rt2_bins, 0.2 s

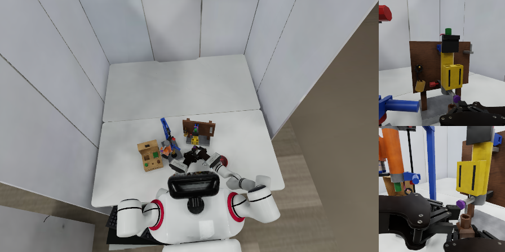R 424 -45 68, 76 60 -26, 62 -78 0, 30. L 392 -35 125, 82 -53 -21, -55 -84 -1, 0. Camera -112 20 1326, 49 -3 -87, -10 -100 -2

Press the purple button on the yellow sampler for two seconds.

0 128 128 128 128 128 128 180 127 128 128 128 128 128 255
